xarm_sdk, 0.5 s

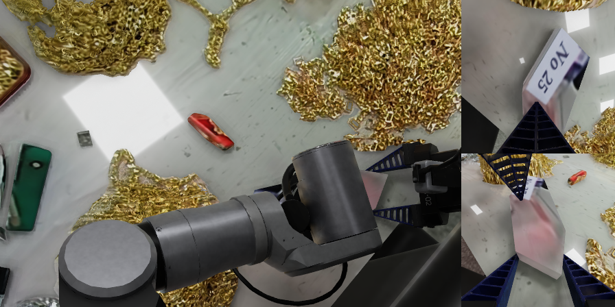R 128 -96 11, 60 61 -52, 71 -70 1, 62. L 175 0 44, 6 -4 -100, 89 -46 8, 0. Camera 187 169 973, 15 -17 -97, -75 -66 0
right.set_servo_cartesian([127.6, -95.9, 10.7, 179.3, -58.6, 46.1])
right.set_gripper_position(507)
left.set_servo_cartesian([175.4, 0.3, 43.6, 175.6, 0.5, 62.8])
left.set_gripper_position(0)

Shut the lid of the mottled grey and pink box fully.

right.set_servo_cartesian([127.6, -95.9, 10.7, 179.8, -58.9, 45.7])
right.set_gripper_position(671)
left.set_servo_cartesian([173.8, 2.0, 44.9, 176.1, 0.7, 63.2])
